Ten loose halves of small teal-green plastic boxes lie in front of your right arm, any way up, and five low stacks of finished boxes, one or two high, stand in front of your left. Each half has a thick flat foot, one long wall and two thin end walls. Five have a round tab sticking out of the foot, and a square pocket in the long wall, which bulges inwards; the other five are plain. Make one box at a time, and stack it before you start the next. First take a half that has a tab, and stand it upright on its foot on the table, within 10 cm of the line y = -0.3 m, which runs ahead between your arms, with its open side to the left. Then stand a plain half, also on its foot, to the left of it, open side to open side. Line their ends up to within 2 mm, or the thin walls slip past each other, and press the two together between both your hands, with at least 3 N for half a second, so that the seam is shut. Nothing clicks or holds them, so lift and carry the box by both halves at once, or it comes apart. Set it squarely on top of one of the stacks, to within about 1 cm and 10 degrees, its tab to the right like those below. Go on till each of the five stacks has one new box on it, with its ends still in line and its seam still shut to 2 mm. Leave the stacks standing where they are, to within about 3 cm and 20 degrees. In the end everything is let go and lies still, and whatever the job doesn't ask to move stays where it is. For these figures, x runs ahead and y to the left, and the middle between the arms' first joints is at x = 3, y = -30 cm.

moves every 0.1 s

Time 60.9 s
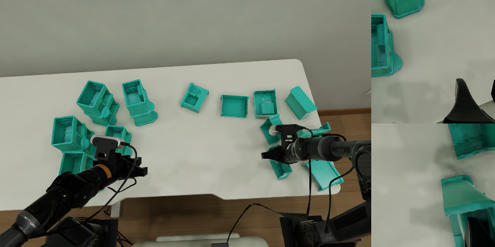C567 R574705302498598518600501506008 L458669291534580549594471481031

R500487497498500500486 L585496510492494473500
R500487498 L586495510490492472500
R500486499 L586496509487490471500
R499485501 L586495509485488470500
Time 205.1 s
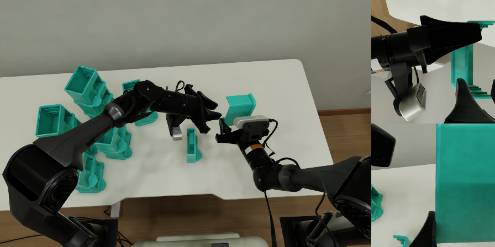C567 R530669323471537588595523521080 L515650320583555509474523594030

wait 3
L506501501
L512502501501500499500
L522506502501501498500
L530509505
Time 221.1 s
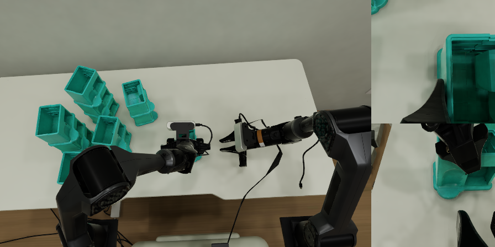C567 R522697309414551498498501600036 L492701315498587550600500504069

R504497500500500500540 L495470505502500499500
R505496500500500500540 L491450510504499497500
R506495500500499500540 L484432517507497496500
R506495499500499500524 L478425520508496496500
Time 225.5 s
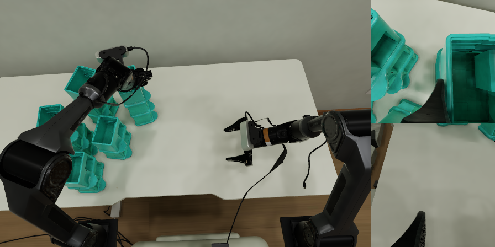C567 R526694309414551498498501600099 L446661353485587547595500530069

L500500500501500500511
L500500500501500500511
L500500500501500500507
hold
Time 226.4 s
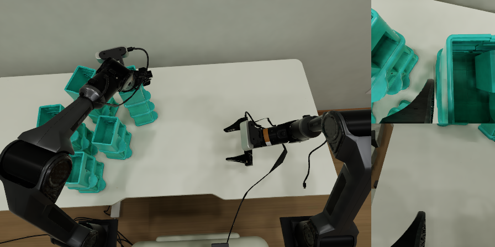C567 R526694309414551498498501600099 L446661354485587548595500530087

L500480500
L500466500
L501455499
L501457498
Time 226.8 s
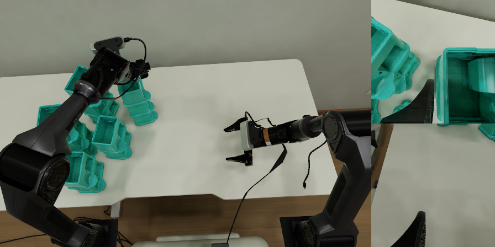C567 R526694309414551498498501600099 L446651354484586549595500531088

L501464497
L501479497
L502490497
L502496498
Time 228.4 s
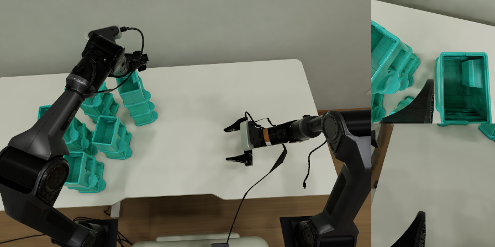C567 R526694309414551498498501600099 L446643354485587548595500530088

hold
hold
hold
hold
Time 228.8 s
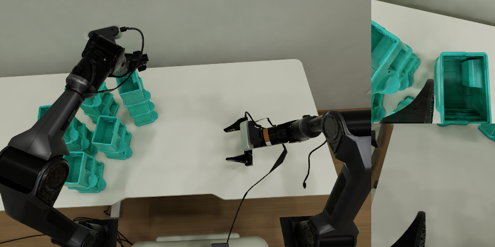C567 R526694309414551498498501600099 L446643354485587548595500530088

hold
hold
hold
hold
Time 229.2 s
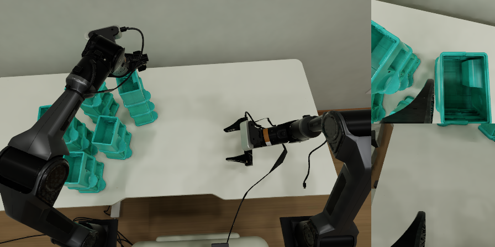C567 R526694309414551498498501600099 L446643354485587548595500530088

done
